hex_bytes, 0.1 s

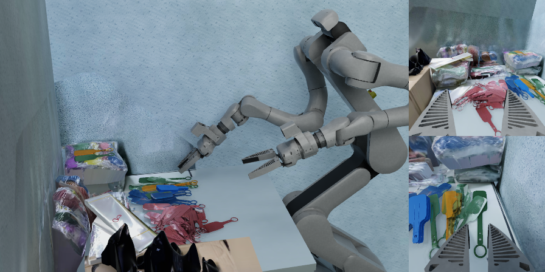R -98 845 1914, -70 70 -8, -12 0 99, 41. L 148 658 1488, -93 37 -9, -8 2 100, 119. Camera 900, 0 34 94, 100 0 0

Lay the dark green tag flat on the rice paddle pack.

7D27FF7FA8087F17FEA35800800800800800800024
